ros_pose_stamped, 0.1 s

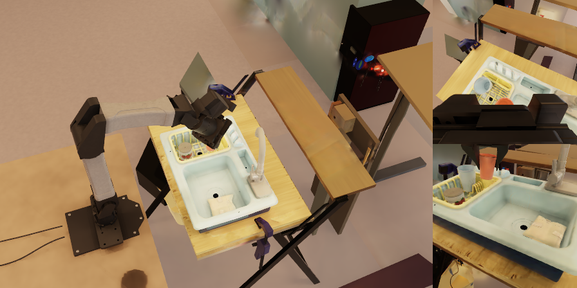R 373 66 145, 51 34 -79, 50 -87 -5, 37. Camera 85 -776 1192, 22 61 -76, 94 -34 0
pose: {position: {x: 0.3726, y: 0.0659, z: 0.1454}, orientation: {x: -0.916, y: -0.235, z: -0.306, w: 0.107}}
gripper: {position: 0.0366}

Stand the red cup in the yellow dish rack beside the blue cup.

pose: {position: {x: 0.3568, y: 0.0932, z: 0.1594}, orientation: {x: -0.900, y: -0.284, z: -0.303, w: 0.131}}
gripper: {position: 0.0259}
